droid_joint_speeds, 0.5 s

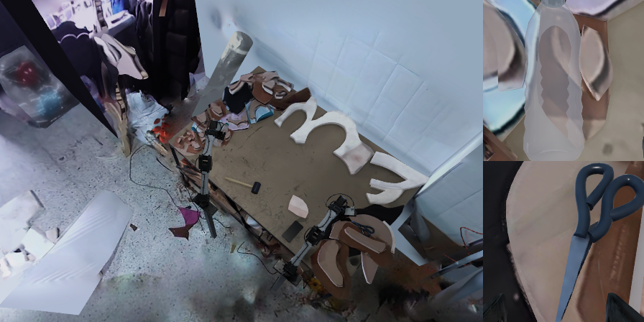R joints 0 147 138 -49 44 49, 596 -519 108, 38 -69 -61, -88 -47 0, 59. L joints 32 129 126 -55 7 13, 486 679 157, 50 17 -85, 29 -96 -1, 97. Camera -509 -392 2525, 35 29 -89, 64 -77 0

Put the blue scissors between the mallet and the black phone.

[0.00, 0.00, 0.00, 0.00, 0.00, 0.00, 0.39, 0.00, 0.03, 0.05, -0.03, 0.00, -0.01, 0.00]
